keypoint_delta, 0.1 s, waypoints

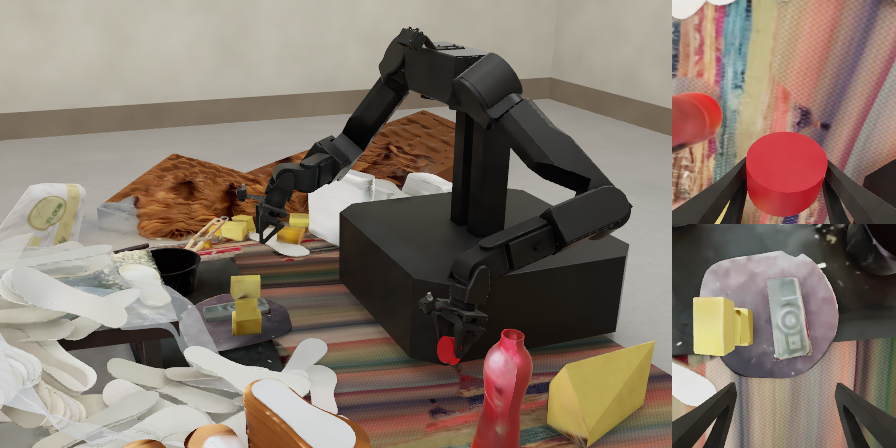R -197 726 1905, -38 92 -9, -20 1 98, 76. L 241 793 1417, -22 96 -19, -47 6 88, 53. Camera 962, 0 34 94, 100 0 0

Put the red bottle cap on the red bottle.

R501500499498500497497499506 L611423506422441419428444451
